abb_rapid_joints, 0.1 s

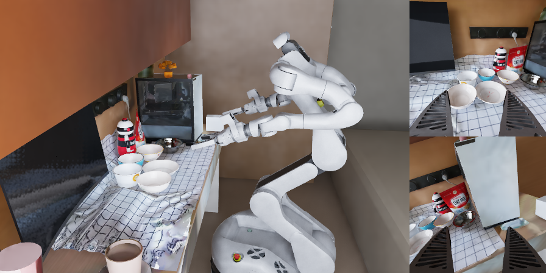R joints -126 16 9 -165 16 -24 14, 343 -253 229, 93 3 -37, -8 -96 -28, 119. L joints 128 -3 -9 -164 -6 17 -7, 348 257 237, 93 -2 -36, -2 -100 0, 119. Base. Camera -186 1767 850, 30 -89 -34, -95 -32 0
T_ROB_R: MoveAbsJ [-126.3,15.5,9.5,-165.0,16.4,-24.0,13.6], vmax, fine, tool0;
T_ROB_R: g_MoveTo 118.8;
T_ROB_L: MoveAbsJ [127.7,-2.8,-9.3,-164.1,-6.0,17.2,-6.5], vmax, fine, tool0;
T_ROB_L: g_MoveTo 119.2;
Set_base [0.0,0.0,0.0];

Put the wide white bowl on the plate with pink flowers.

Set_base [2.1,-0.4,-0.1];
